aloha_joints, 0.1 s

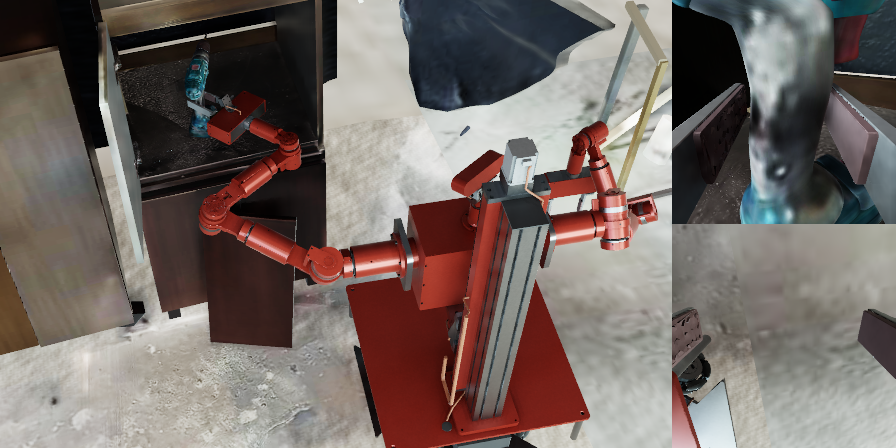R joints 141 -58 -102 -102 51 142 26, 368 -415 -338, 0 -1 -100, -1 -100 1, 94. L joints -28 36 14 -111 -19 102 -84, 591 631 113, 70 72 -2, 71 -70 -6, 45. Torso joints 120. Base. Head 33 13. Camera -1480 658 2032, 63 -12 -77, -19 -98 0
[-0.489, 0.632, 0.239, -1.942, -0.334, 1.776, -1.466, 0.48, 2.458, -1.007, -1.775, -1.772, 0.891, 2.478, 0.455, 1.00, 0.120, 0.000, 0.000, 0.000, 0.575, 0.234]

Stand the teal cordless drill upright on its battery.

[-0.483, 0.632, 0.234, -1.943, -0.342, 1.779, -1.452, 0.00, 2.458, -1.007, -1.775, -1.772, 0.891, 2.478, 0.455, 1.00, 0.120, 0.000, 0.000, 0.000, 0.572, 0.234]
